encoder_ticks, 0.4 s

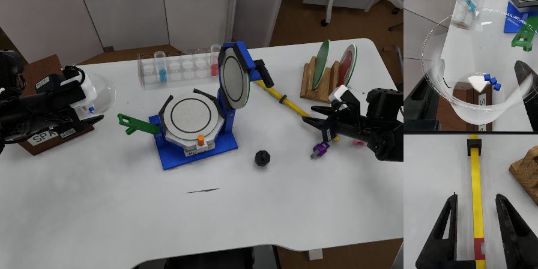R joints -11 132 -42 -46 41 -32, 439 -310 32, 67 54 -51, 63 -78 0, 37. L joints -7 106 -78 17 -24 63, 419 206 234, 59 -49 -64, -80 -30 -51, 73. Camera 72 32 721, 45 -6 -89, -13 -99 0
1919,3546,1573,1522,2520,1688,37,1963,3252,1161,2246,1773,2766,73

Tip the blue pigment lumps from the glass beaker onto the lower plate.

1919,3546,1573,1522,2520,1688,38,1895,3302,1046,2311,1849,2802,58
